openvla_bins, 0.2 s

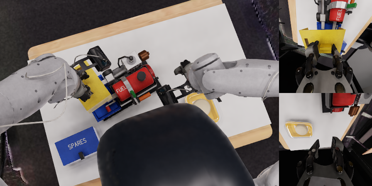R 146 -54 1109, -15 -4 99, -49 -86 -11, 40. L -165 -16 1054, 17 7 98, 59 79 -16, 39. Camera 1270, 0 -20 -98

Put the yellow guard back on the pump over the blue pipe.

128 128 128 128 128 128 85 138 134 133 129 129 138 0
